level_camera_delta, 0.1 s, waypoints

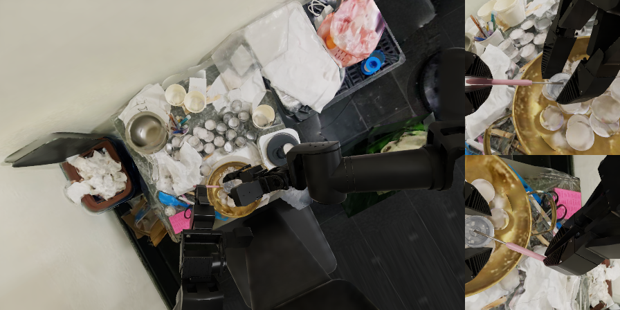R -16 704 -102, -62 74 -24, -36 0 93, 37. L -105 657 -103, -17 82 55, -26 50 -82, 7. Camera 762, -1 100 0, 100 1 0

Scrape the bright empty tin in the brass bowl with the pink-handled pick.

R499501500500500500489 L503503500500500500493
